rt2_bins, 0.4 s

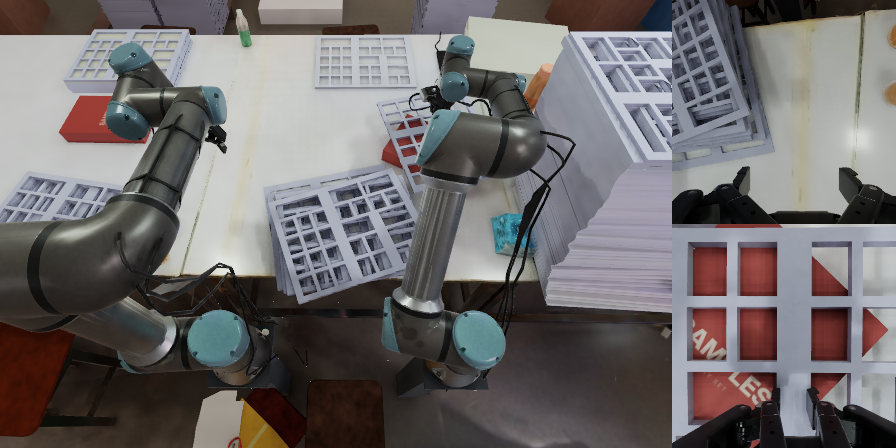R 783 -329 62, 0 0 -100, 97 24 0, 28. L 490 378 244, 5 -23 -97, 2 97 -23, 87. Camera -171 19 984, 51 1 -86, 1 -100 -1

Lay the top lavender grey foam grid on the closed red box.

0 128 129 136 127 129 128 93 128 128 128 128 128 128 1
